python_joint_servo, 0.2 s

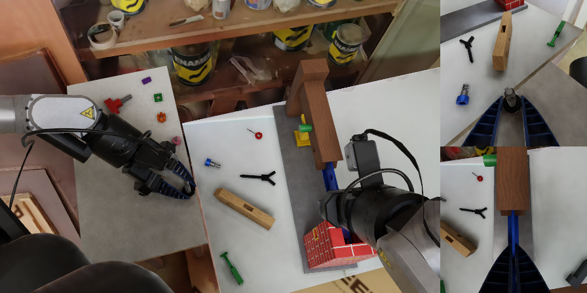R joints -92 -62 81 -108 95 -52 111, 435 -48 133, 30 37 -88, 76 -64 -1, 4. L joints 9 76 -20 -115 -62 -37 -6, 269 192 20, 24 -75 -62, -95 -31 0, 28. Camera 152 -21 775, 29 28 -91, 69 -72 0
right.servo_j([-1.604, -1.085, 1.410, -1.884, 1.666, -0.907, 1.940])
right.gripper.move(0.004)
left.servo_j([0.165, 1.332, -0.343, -2.015, -1.083, -0.638, -0.109])
left.gripper.move(0.028)

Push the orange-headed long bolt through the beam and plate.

right.gripper.move(0.000)
left.servo_j([0.165, 1.334, -0.345, -2.017, -1.084, -0.637, -0.109])
left.gripper.move(0.000)
